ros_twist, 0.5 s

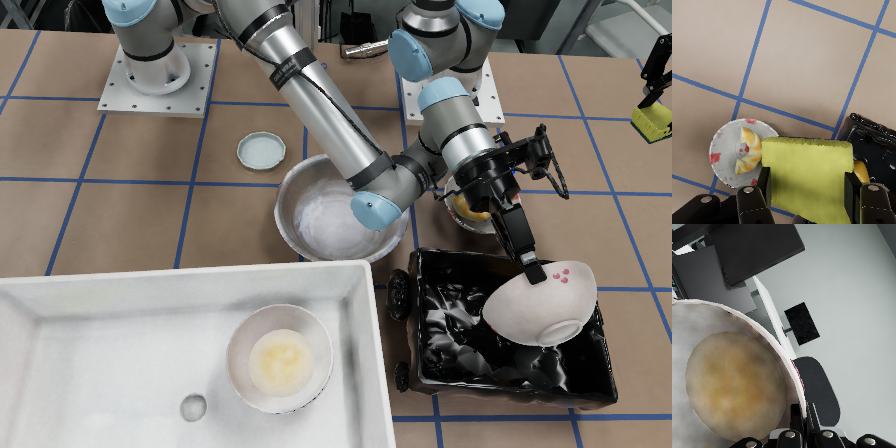R 645 313 288, 95 30 -7, 18 -37 91, 6. L 435 507 366, 0 0 -100, 94 35 0, 47. Camera 870 18 798, -50 6 -86, 1 100 6

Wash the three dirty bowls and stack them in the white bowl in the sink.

right_twist: {linear: {x: 0.094, y: -0.098, z: 0.041}, angular: {x: 0.25, y: 0.55, z: -0.14}}
right_gripper: {position: 0.000}
left_twist: {linear: {x: 0.000, y: 0.000, z: 0.000}, angular: {x: 0.00, y: 0.00, z: 0.00}}
left_gripper: {position: 0.007}
